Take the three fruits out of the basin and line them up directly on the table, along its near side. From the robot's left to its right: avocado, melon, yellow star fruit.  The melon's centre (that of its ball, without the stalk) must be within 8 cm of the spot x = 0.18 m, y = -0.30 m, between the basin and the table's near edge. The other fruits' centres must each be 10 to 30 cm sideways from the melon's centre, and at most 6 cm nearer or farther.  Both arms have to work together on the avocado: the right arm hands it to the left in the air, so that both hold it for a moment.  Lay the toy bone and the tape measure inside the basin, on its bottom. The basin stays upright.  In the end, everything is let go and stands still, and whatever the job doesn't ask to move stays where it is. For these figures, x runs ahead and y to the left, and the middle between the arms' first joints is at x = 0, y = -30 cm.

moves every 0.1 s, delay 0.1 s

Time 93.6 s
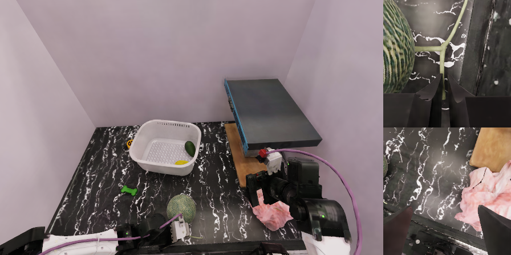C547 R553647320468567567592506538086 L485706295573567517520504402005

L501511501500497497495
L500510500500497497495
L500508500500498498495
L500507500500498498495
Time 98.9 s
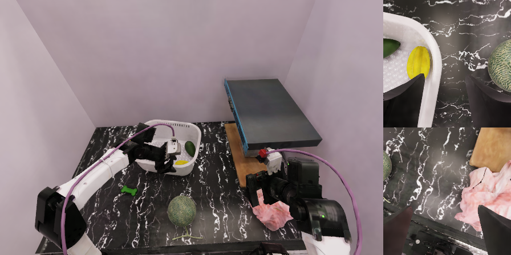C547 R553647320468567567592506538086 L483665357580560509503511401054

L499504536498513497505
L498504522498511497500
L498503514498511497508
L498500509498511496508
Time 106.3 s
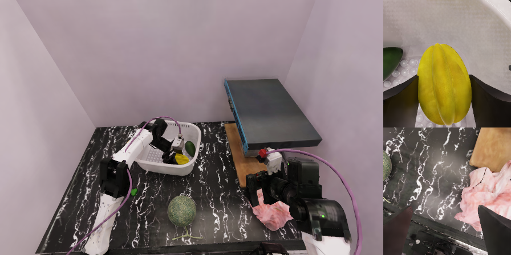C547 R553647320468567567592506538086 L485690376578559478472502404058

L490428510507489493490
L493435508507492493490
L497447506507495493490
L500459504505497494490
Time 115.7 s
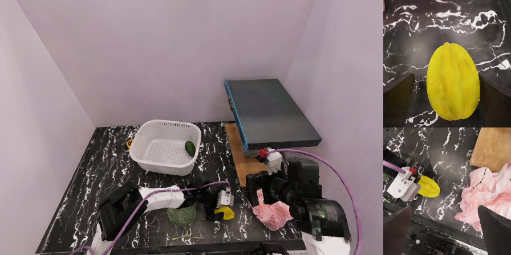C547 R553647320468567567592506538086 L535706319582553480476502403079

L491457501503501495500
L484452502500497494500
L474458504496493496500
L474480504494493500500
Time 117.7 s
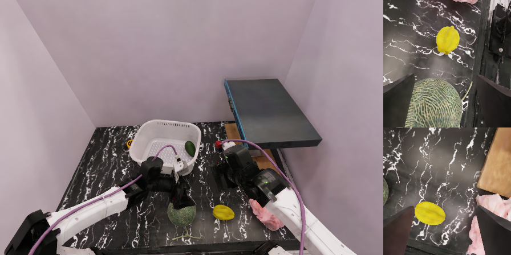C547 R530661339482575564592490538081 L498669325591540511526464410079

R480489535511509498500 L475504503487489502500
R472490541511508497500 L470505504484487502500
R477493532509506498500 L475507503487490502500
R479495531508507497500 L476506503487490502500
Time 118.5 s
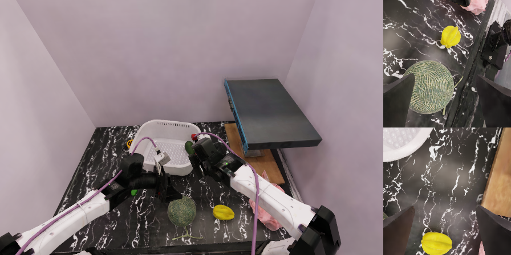C547 R516665354492572569592479533081 L485663327589540521541450424079

R479494531509507497493 L476507501485490502500
R471494537510507496495 L471506503483487502500
R478496528508506497500 L478505503487490502500
R479498527507507496500 L478501503488490501500
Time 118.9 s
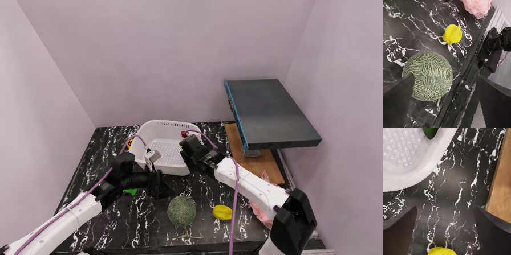C547 R507668363498570572591472530074 L477661328586543527549442435079

R479496528507507496500 L478500503487490501500
R472495535508507495500 L472497506486487501500
R471503534507507493500 L471492508486486500500
R473507531505507491500 L471489507486487499500
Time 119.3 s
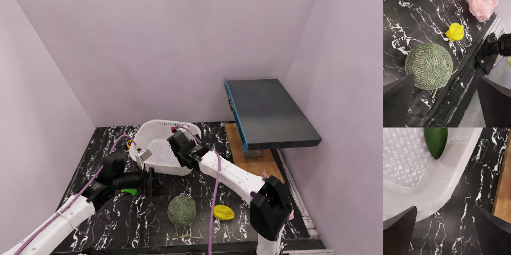C547 R497669373501566575591468526074 L470660328583546532556436447079

R476507530505508490500 L472489507486487499500
R476504529505508490494 L471491505485487499500
R478504528505508490494 L471492504484487499500
R479505527504507489495 L471492504484487499500
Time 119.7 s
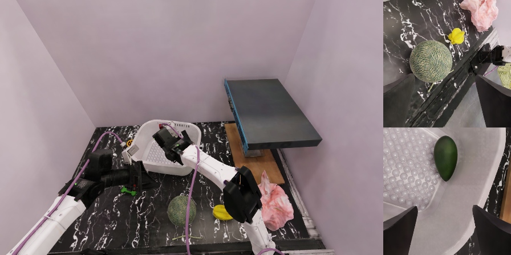C547 R487673382507564577590463523071 L462656330579548538560431460079

R490503516503506491500 L480495503488491500500
R502501504502506492500 L479495502487491500500
R511499494500505493500 L478495502486490499500
R510492495502504495500 L474493505486488499500
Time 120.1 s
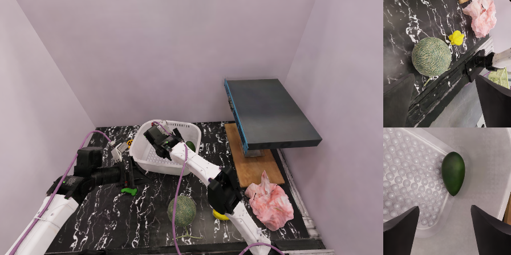C547 R481676388512562577588458520068 L455652331575551541564427474079

R507491497503504497500 L481497505488491499500
R506491498503504497500 L485500503488493499500
R505491498503503498500 L487503503489495499500
R503492498502502499500 L486503505489494499500
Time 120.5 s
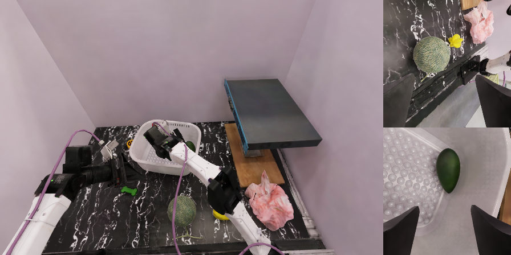C547 R483676388515561577587455518068 L449649331572553545565425485079

R501496499 L487502506490494499500
R501497499 L489502505491495499500
R500497500 L489502505491495499500
R499497501 L489502506491495499500
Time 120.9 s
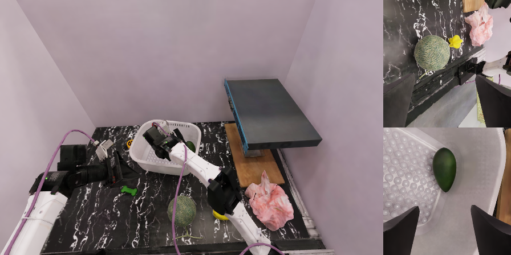C547 R484675387518560578587453516068 L446647331569556546565425493079

R499497500 L489502506491496499500
R499498500 L492503506493497499500
L495505505494498499500
L497506504495499499500
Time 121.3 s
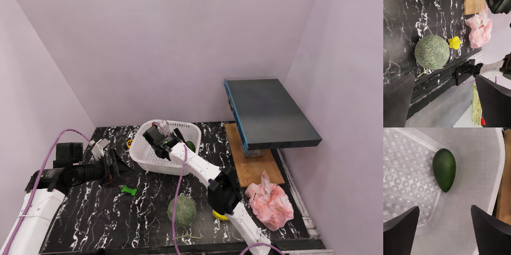C547 R483674387517560578587454516068 L444647332568557546565424498079

L497506504495499499500
L497505505496499499500
L497505505496499499500
L498505505497499499500
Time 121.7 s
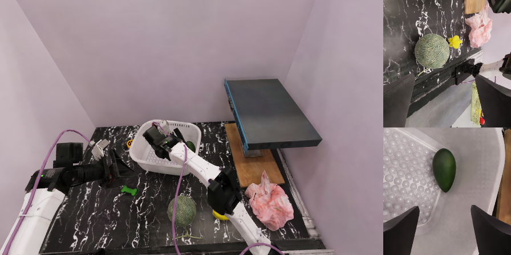C547 R483674387517560578587454516068 L443647332568558546565424499079

L499503503
hold
hold
hold
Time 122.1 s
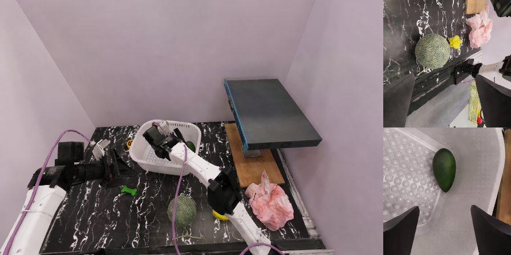C547 R484675387518560578587454516068 L443648332568558545565424501079

hold
R499498501
R499497501
R499497501
R503508510500499500500
R507520519499499498500
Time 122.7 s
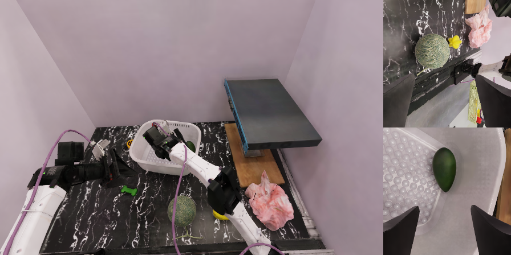C547 R484675387518560578587454516068 L443648332568558545564424501079

R509525521499499497500
R513533527498499495500
R516544531496499494500
R513547529495498493500
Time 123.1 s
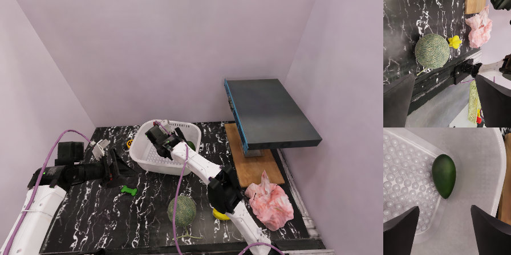C547 R485676392517559579588454516068 L443648332568558545564424501079

R513557530494498492500
R512560530494497491500
R510552527495497493500
R511549530496497493500
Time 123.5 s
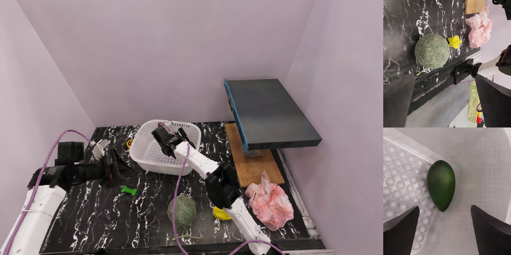C547 R489687399519560578585450517068 L443648332568558545564424501079

R512546533496497494500
R510540531497498495500
R511539525497498496500
R511537518497498496500
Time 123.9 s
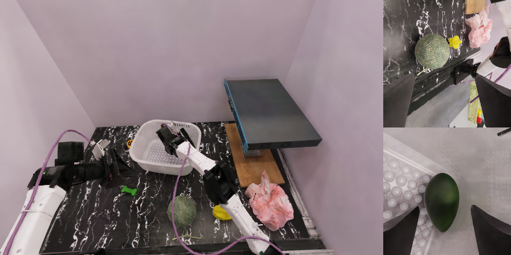C547 R491696407520560577583448519068 L443648333568558545564424501079

R509532514497498497500
R508531512497498497500
R508534509496499496500
R508534507495499496500
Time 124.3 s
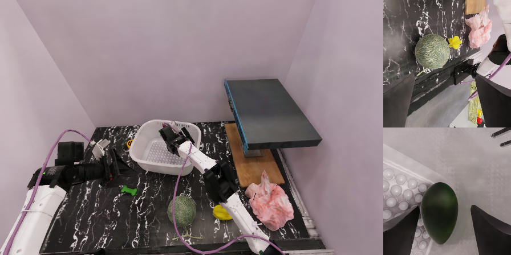C547 R492697410520560578583448519068 L443648333568558545564424501079

R507531506496499496500
R506526505496499497500
R506521506497500498500
R506521505497500498500
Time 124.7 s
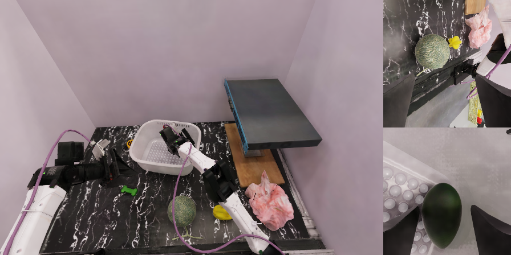C547 R493700410520560577582447520068 L443648333568558545564424501079

R506521505497500498500
R507521503497500497500
R505516502497500498460
R501506501499499499460
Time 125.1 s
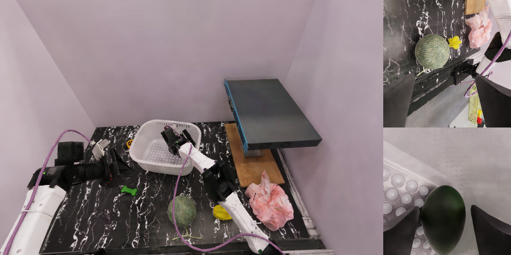C547 R494705412522562576581446521062 L443648333568558545564424501079

R498500500500499500460
R498500498500499500460
R498500498500500500460
R498501498500500500460
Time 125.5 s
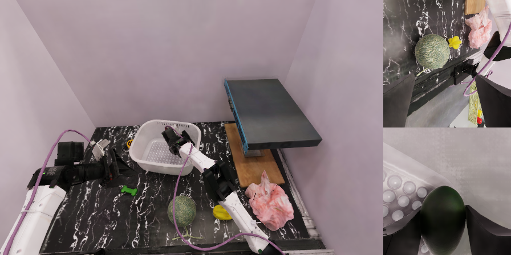C547 R495705412521562576581445522052 L443648333568558545564424501079

R499493498
R499487498
R497481495
R495475492
R491465481501501502490
R487458470501501503490
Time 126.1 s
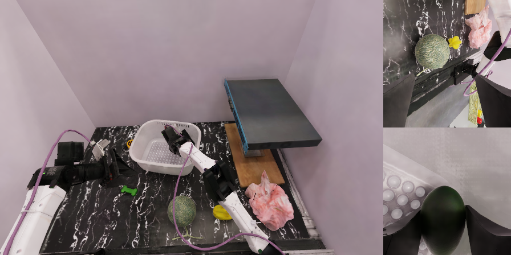C547 R495703412521562576581445522052 L443648333568558545564424501079

R483448460502502505490
R479433457505503507490
R485438470507503507490
R491441471507505507490
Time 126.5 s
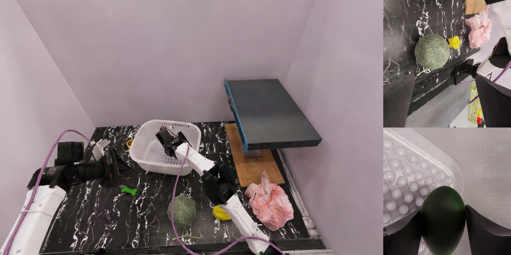C547 R488696402518564575582448525052 L443648333568558545564424501079

R496449468505506505490
R497449462504507504490
R495444458504507504490
R496451466505506503490
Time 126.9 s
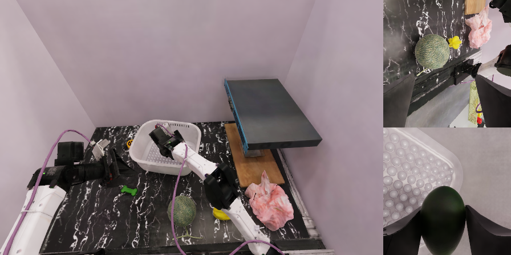C547 R484686394515563576585453522052 L443648333568558545564424501079

R501460477505505502490
R509468491505506502490
R513473497504506501490
R514474498504506500490
